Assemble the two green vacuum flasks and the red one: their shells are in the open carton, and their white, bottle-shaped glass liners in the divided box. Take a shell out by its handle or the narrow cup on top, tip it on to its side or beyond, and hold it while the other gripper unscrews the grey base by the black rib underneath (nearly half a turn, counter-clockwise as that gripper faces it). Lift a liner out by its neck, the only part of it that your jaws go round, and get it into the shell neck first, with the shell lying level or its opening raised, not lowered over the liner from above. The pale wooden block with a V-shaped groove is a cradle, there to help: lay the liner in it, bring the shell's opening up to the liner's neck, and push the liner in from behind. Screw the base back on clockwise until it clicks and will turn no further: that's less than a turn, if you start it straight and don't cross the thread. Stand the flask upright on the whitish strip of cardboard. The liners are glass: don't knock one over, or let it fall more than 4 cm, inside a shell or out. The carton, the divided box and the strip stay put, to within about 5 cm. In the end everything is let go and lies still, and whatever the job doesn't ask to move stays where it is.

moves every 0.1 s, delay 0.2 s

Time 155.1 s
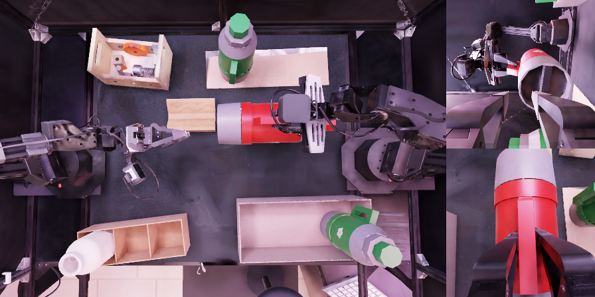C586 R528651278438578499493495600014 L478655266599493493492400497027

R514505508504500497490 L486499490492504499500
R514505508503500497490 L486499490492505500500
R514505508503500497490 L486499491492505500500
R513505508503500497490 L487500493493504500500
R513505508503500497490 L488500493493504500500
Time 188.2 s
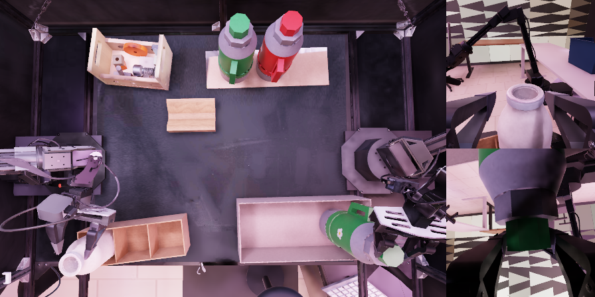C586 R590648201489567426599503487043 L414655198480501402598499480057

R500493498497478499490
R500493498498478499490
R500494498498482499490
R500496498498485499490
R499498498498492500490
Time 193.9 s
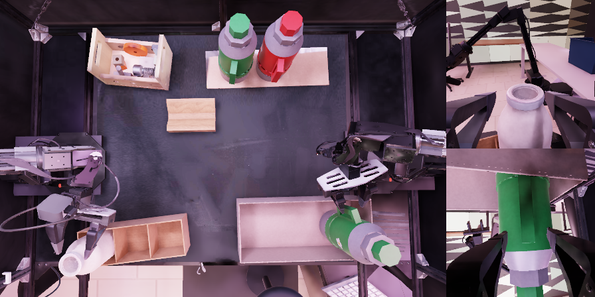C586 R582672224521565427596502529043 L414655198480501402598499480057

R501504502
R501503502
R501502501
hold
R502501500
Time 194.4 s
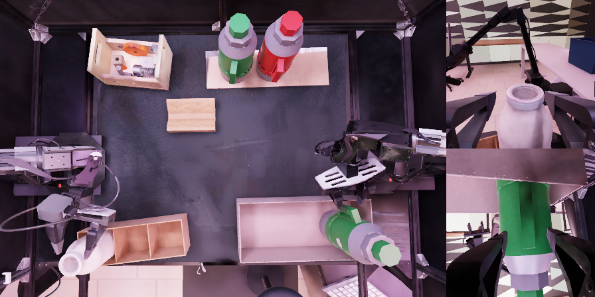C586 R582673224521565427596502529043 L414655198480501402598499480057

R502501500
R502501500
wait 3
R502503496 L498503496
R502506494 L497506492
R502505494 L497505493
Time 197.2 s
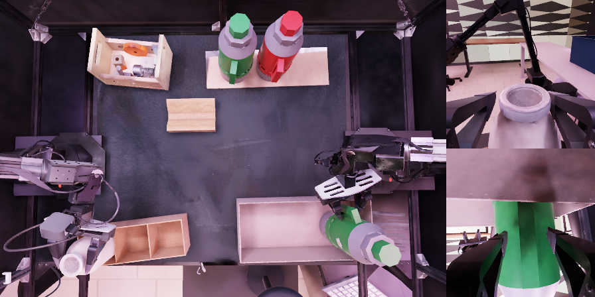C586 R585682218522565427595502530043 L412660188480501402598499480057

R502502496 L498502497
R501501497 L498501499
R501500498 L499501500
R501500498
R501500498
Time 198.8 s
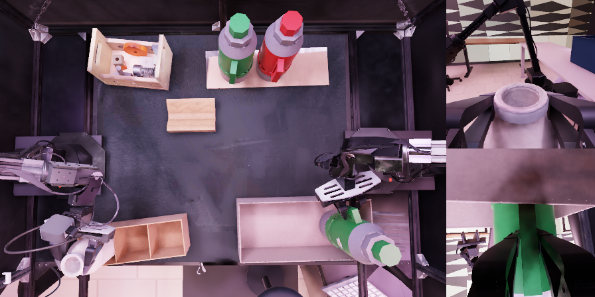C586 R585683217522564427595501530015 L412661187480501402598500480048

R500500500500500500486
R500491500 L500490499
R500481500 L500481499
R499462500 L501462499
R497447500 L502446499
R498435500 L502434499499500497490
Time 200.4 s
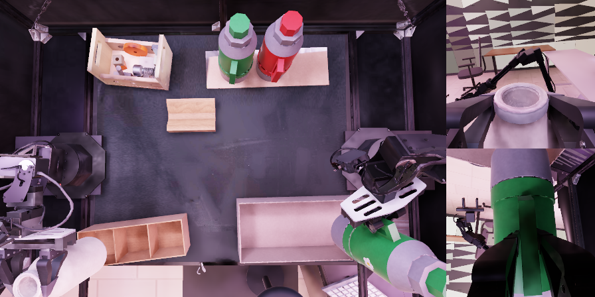C586 R581643218520576438590511542015 L415623192506497400599488506048

R490490501505494509490 L514495511496485493490
R490489502505494510490 L514496512496485493490
R489489502506494511490 L514496513495484493490
R490490502505495510490 L514496513496485494490
R490490502505495510490 L514496513496485494490
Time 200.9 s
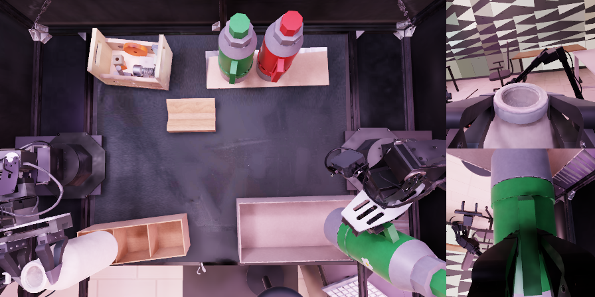C586 R577641220516583446584517552015 L419624197527491404594479528048

R490491503505495510490 L515496514496485493490
R490490503505495510490 L515496515496485493490
R490491502505495509490 L516496516496485494490
R490491503505495509490 L515496516496485495490
R490492503505495510490 L516496516496485495490
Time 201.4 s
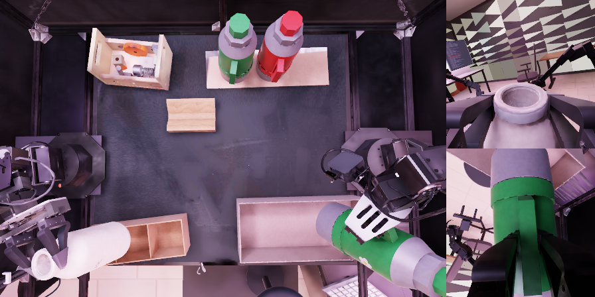C586 R575640221511588454578521559015 L423624202543485411585473545048

R492492502504496508490 L513496513497488495490
R492492502503497508490 L513497513497489496490
R492493503503497508490 L513497515496489497490
R492493503504496508490 L515497517496487497490
R492492503504496509490 L515497518496487497490
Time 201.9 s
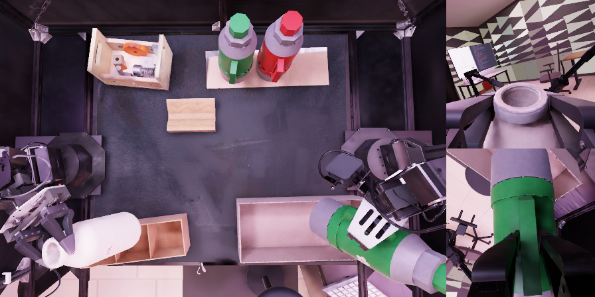C586 R572639223506592461571524566015 L428625208557479421573470561048

R493492501502497507490 L511497512497491497490
R493492502502498507490 L511496512498492498490
R493493502503497507490 L512497513497491499490
R493493503503497507490 L513498516497490498490
R493493502503497508490 L514498517497489498490
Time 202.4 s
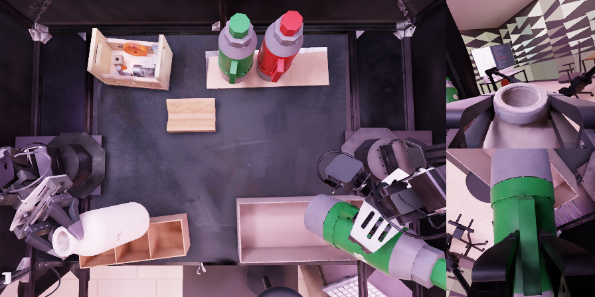C586 R570639224502594465566525570015 L431626213566476429565470570048

R492493503503497508490 L513498517497489499490
R493492503503497508490 L513498516497490499490
R493492503502497507490 L512498515497491500490
R493492503502497507490 L513498516497491500490
R493492503502498508490 L512499516497491500490
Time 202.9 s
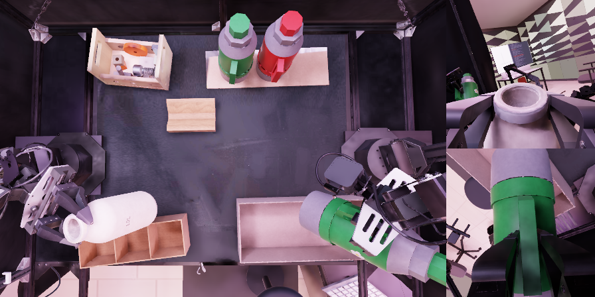C586 R568638225497595470560526575015 L436627220576473441552471580048

R493493502503497508490 L512498516497491500490
R494492503502497507490 L512499514497492501490
R494492503502497507490 L512499514498493501490
R493492504502498507490 L512500514498493502490
R493492503502498508490 L513501516498492502490
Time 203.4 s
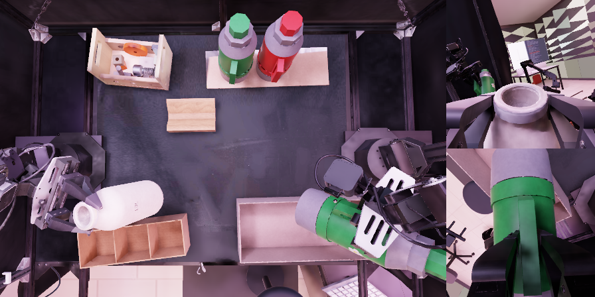C586 R566639226493596473555526579015 L440628225582472450543474586048

R493491503502498508490 L514501517498491502490
R494492503502498508490 L514501517498492502490
R493492504502498508490 L513501516498492503490
R495492503502498507490 L510500511498495502490
R495493503502498506490 L510500512498494502490
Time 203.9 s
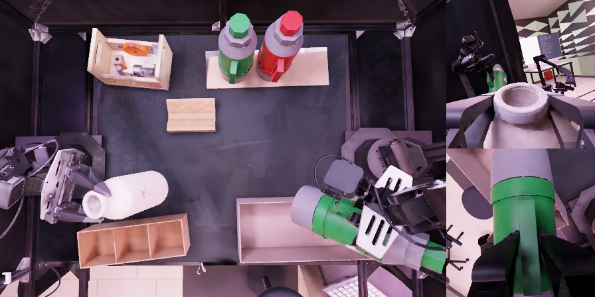C586 R565638227488596476551526582015 L444630231588474460535477591048

R495493503502498506490 L511500512499494502490
R494494504502498507490 L512501514499494503490
R494494504502498507490 L512500514499494503490
R494494504502498507490 L513499516499492503490
R494496504503497506490 L513498517499492503490
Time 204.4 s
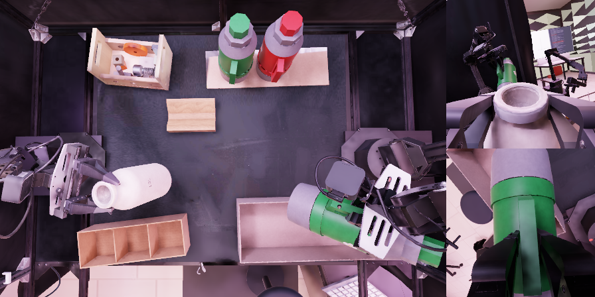C586 R563638229483596479546526585015 L448633237593478469527480594048

R495496504502498505490 L510495511499495501490
R496497503502498505490 L510493511500495501490
R495497504502498506490 L511493512500494502490
R495496505503498507490 L512493514500494502490
R494496505503498507490 L512494514500494502490
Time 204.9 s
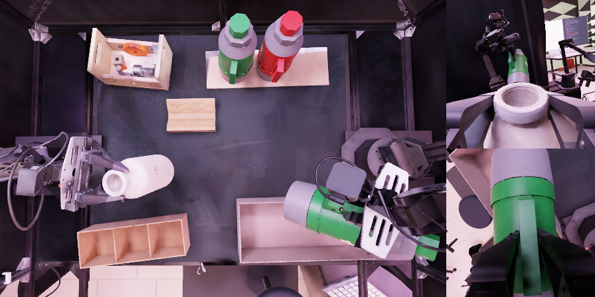C586 R562638230480596481542525587015 L452635242596483478519482596048

R495496505503498506490 L512493515500493502490
R495497505503498506490 L513493516500493502490
R495497504502498505490 L510491511500496501490
R495496504502498506490 L510491510500496501490
R494496505502498506490 L511492513501494502490
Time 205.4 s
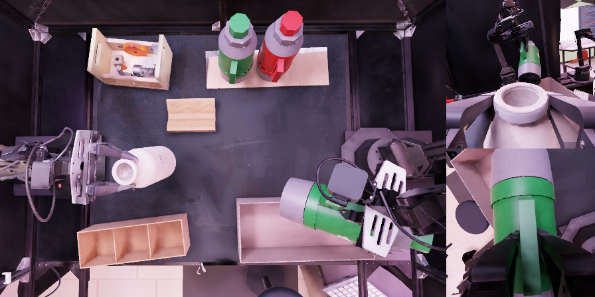C586 R560638231475596485537524590015 L456638247598489486513484598048

R494496506502498506490 L512493515501494503490
R494497506503498506490 L512493514501494503490
R494497506503498507490 L512493514501494502490
R493497506503498507490 L513493514501494503490
R495496504502498506490 L510490509500497501490
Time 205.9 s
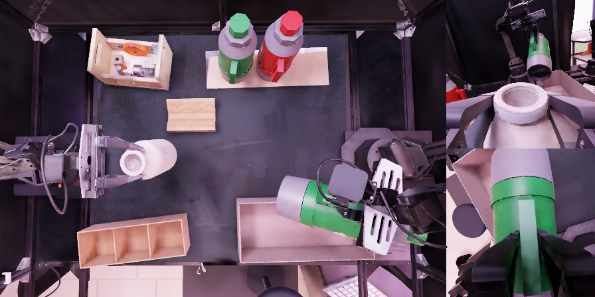C586 R558639233470595487532523592015 L460640254600497496503485599048

R495496504502498505490 L510491509501497501490
R494496505502498506490 L511492512501496502490
R493496506502498507490 L512493514502494503490
R493497506503498507490 L512492516502494503490
R493497507503498506490 L513492515501494503490
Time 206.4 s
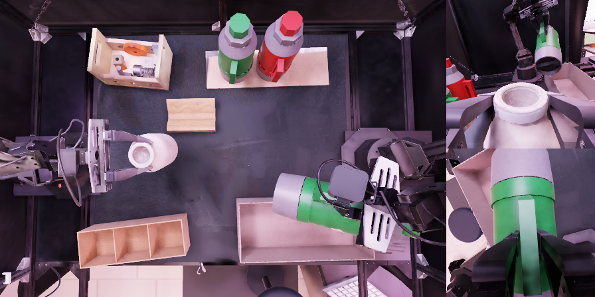C586 R557639234466593488527522594015 L463642258600503502499485599048

R493496507503498506490 L513491514501495503490
R494496505502499505490 L510491509501497501490
R494496506502499506490 L510490509502497501490
R494496506502498507490 L511491511501496502490
R493496507503498507490 L512491514501495503490
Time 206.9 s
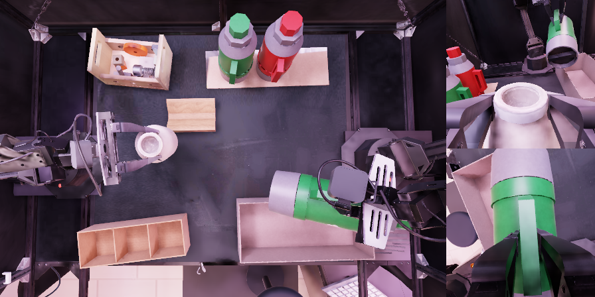C586 R555640236462592490522519596015 L467645263599512509493485599048

R492495508503498507490 L513492514502495503490
R492496508503498507490 L513492514502495503490
R492496508503498507490 L513492514502495503490
R493495507502500505490 L510489510501497501490
R493496508502500505490 L510490510501497501490
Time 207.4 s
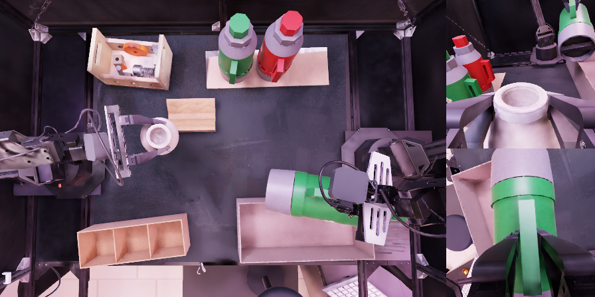C586 R553640238457590492516516597015 L471648269596521516487484598048

R492496509502500506490 L512489512502497501490
R492497509503499506490 L513492514501496503490
R492495510503499507490 L513490516502495503490
R492496509503498507490 L513491516502495503490
R491496509503498507490 L513491517502495503490
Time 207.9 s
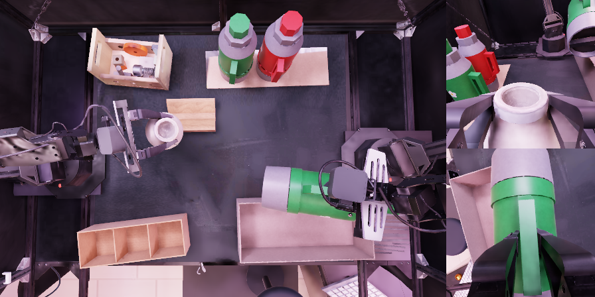C586 R551641239453588493512514598015 L474650272594528520484484597048

R493495508502500506490 L510489513502496501490
R493495508502500506490 L510490513502496501490
R492495508503499506490 L511490515501496502490
R491495509503499507490 L513491517501496502490
R491495510503499507490 L513491517501496503490
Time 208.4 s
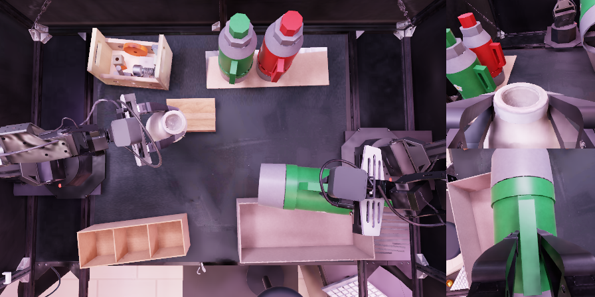C586 R549641241449586494508511599015 L477652277590536525480483596048

R492496510503499507490 L513491517501496503490
R492496510503499506490 L512491516501496503490
R492495508502499506490 L511489514501496501490
R493495507502500506490 L510489514501497501490
R493494508502500506490 L510489514502497501490
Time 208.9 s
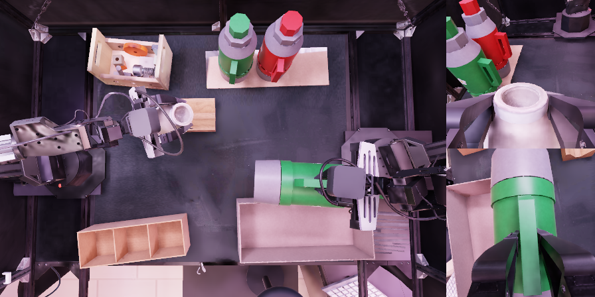C586 R547642244445583495503508600015 L480655282585544529476482595048

R493494508502500505490 L510488514502497500490
R493494507502500505490 L509488513502497500490
R494494507501500505490 L508488512502498500490
R494494506501499505490 L508487511501498500490
R494494506501500505490 L508487512
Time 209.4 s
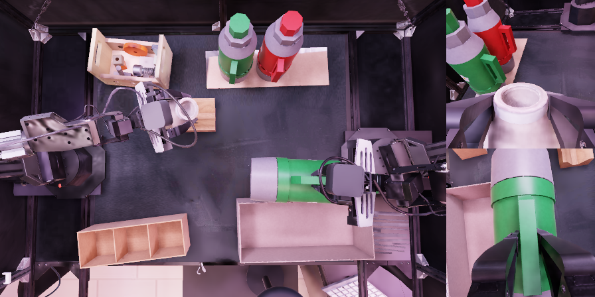C586 R546643245442581496501506600015 L483657285581549532474482595048

R495495506501501504490 L507487511502498499490
R495494505501500504490 L507486511502498499490
R495494506501500504490 L508485509502498499490
R495493506501501505490 L507485509502499498490
R495494505501501504490 L507485508503499498490
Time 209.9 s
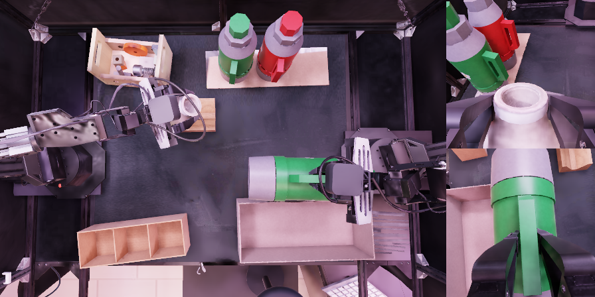C586 R545643246440580496499504600015 L484658287578553533473482594048

R495493505501501504490 L506485508503499497490
R496493504501500504490 L506485508502499498490
R496494505501500504490 L506485508502499498490
R495494505501501504490 L506485509502499498490
R495494505501501504490 L506485509503499498490
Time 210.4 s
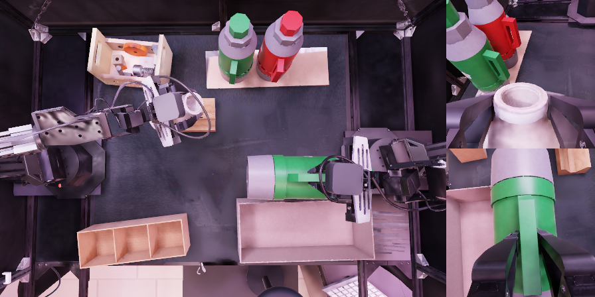C586 R544643246439579496498503600015 L485659289577555533472482594048

R495493505501501504490 L506486510503499498490
R495493506501501504490 L507486509503499498490
R495494506501500504490 L506485510502498498490
R496493505501500504490 L506485509502499498490
R496493505500501504490 L505484508502499497490
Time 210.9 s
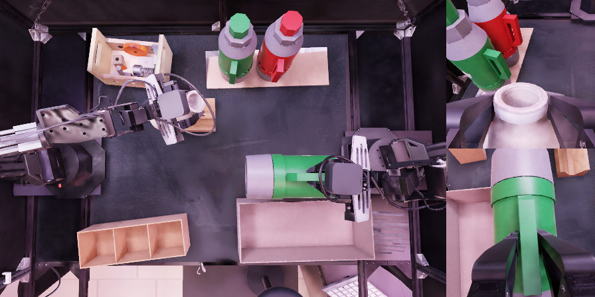C586 R543643247438578497497502600015 L486660290575557534472481594048

R497493504500501503490 L504483507502499496490
R497493504500501503490 L504483506503500497490
R497494502 L504483507503500496490
R497494502 L504484507503499496490
R498495501 L503486504502500497490
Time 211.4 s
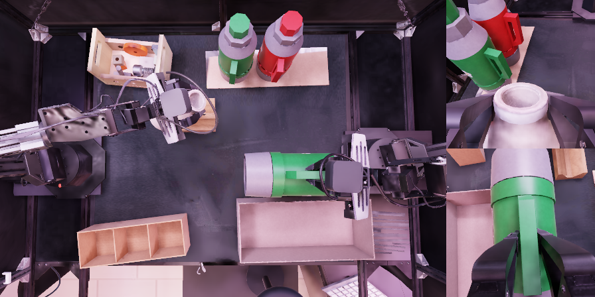C586 R543643248437578497498502600015 L487659291575557535471481594048

R499496501 L502489502
R499497500 L501493501
L500496501
L500497500
hold
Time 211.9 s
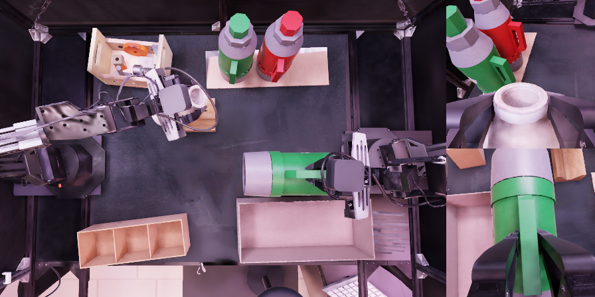C586 R543642248436577497498502600015 L488656292576554536471480593048

hold
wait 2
L501506500
L502511500501500502490
L505516500501500504490
L507522500500501507490
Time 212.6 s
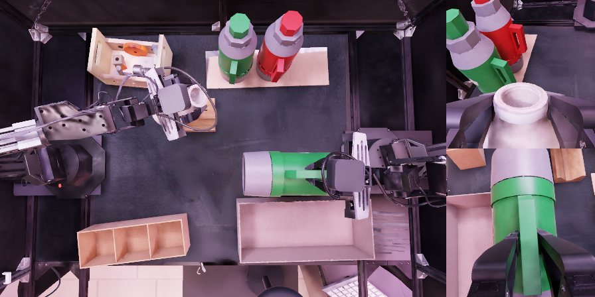C586 R543642248436577497498502600015 L488655292577553536470480593048

L509523498500501508490
L511520497500501508490
L511519497500501508490
L508515496500501506490
L509514497500501507490
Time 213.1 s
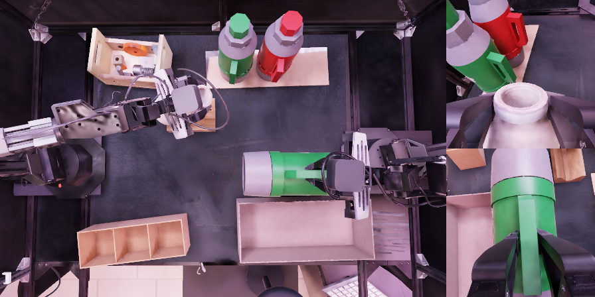C586 R543642248436577497498502600015 L491662294571560537472477593048

L511515497500501508490
L512517497499501509490
L512517496500501510490
L513517496500501510490
L511514495500501508490
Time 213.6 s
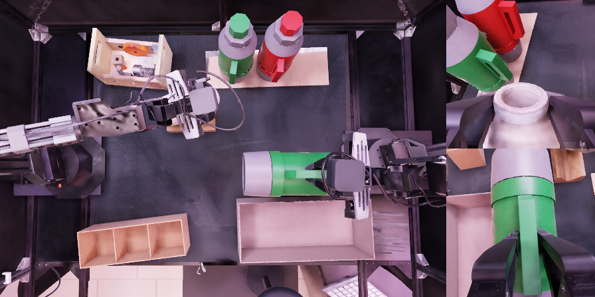C586 R543642248436577497498502600015 L495667294565567536474475593048

L510514496500501508490
L510515496500501509490
L511517496500501511490
L511517495499501511490
L511516495499501510490
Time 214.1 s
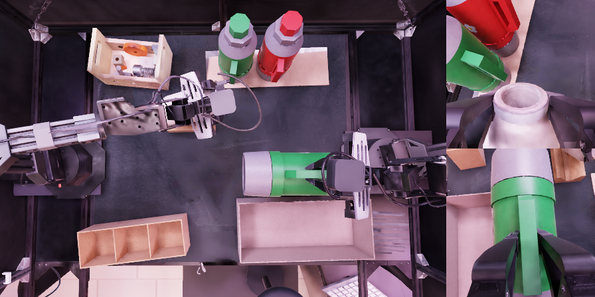C586 R543642248436577497498502600015 L500673294555576536478472593048

L507513496500500508490
L507515496500501508490
L507515495500501509490
L508517495500501510490
L508518495500501510490
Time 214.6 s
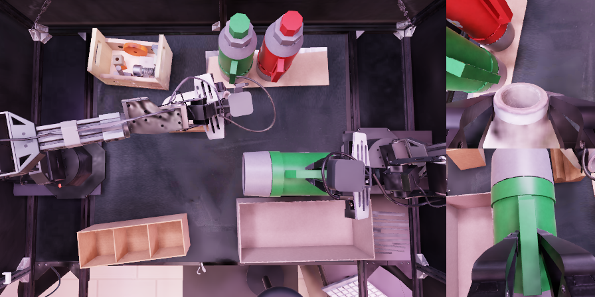C586 R543642248436577497498502600015 L504678294546581535480470593048

L508517496500501510490
L506513496500501508490
L505513496500501508490
L505515496500501509490
L505517496501501510490
